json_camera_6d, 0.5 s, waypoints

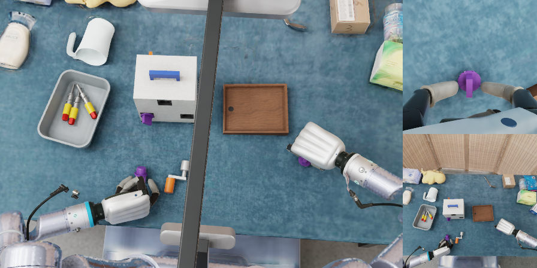R 257 58 1224, -1 30 95, -85 -51 16, 29, tips 2 100 114, -10 126 139, -17 88 82, -34 80 76, -54 84 76. L -151 115 1230, 12 -54 84, 99 15 -5, 39, tips -9 97 125, 7 129 148, 12 80 78, 30 77 73, 48 81 67. Camera 1221, 0 -30 -95
{"right": {"position": [0.257, 0.058, 1.224], "rotation": [-0.529, 0.808, -0.259, -0.849, -0.506, 0.156], "gripper": 0.029, "thumb": [0.002, 0.100, 0.114], "index": [-0.010, 0.126, 0.139], "middle": [-0.017, 0.088, 0.082], "ring": [-0.034, 0.080, 0.076], "little": [-0.054, 0.084, 0.076]}, "left": {"position": [-0.151, 0.115, 1.230], "rotation": [0.102, -0.831, -0.547, 0.987, 0.151, -0.046], "gripper": 0.039, "thumb": [-0.009, 0.097, 0.125], "index": [0.007, 0.129, 0.148], "middle": [0.012, 0.080, 0.078], "ring": [0.030, 0.077, 0.073], "little": [0.048, 0.081, 0.067]}}

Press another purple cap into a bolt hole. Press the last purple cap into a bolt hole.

{"right": {"position": [0.258, 0.061, 1.234], "rotation": [-0.533, 0.806, -0.258, -0.846, -0.509, 0.160], "gripper": 0.000, "thumb": [0.004, 0.104, 0.104], "index": [-0.009, 0.114, 0.134], "middle": [-0.017, 0.088, 0.082], "ring": [-0.034, 0.080, 0.076], "little": [-0.054, 0.084, 0.076]}, "left": {"position": [-0.149, 0.109, 1.236], "rotation": [0.097, -0.831, -0.548, 0.988, 0.148, -0.048], "gripper": 0.000, "thumb": [-0.010, 0.100, 0.120], "index": [0.007, 0.122, 0.146], "middle": [0.012, 0.080, 0.078], "ring": [0.030, 0.077, 0.073], "little": [0.048, 0.081, 0.067]}}
